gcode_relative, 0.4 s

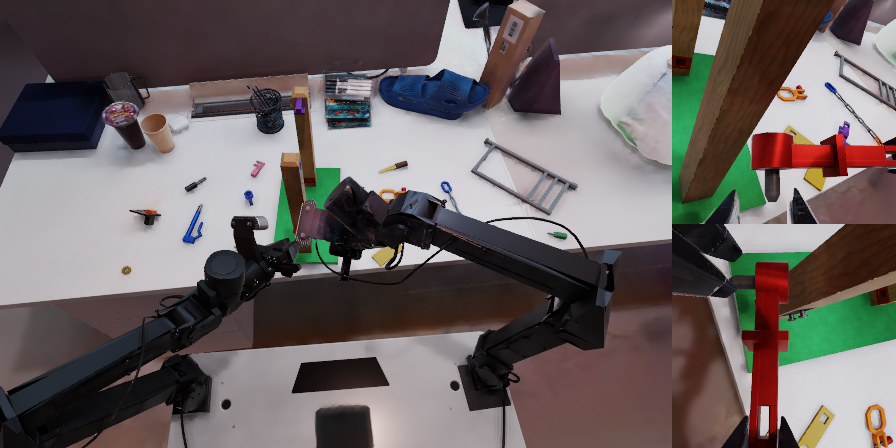R 231 -9 205, 44 37 -82, 89 -26 37, 12. L 238 81 178, 73 -60 -33, -41 -77 49, 24. Camera -145 8 863, 52 -3 -85, -8 -100 -2

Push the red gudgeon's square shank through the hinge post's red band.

T1 G91 G1 X0.1 Y0.0 Z0.3 A0.0 B0.0 C0.0 S0.0
T2 G91 G1 X8.6 Y-7.3 Z-4.5 A0.0 B0.0 C0.0 S22.6
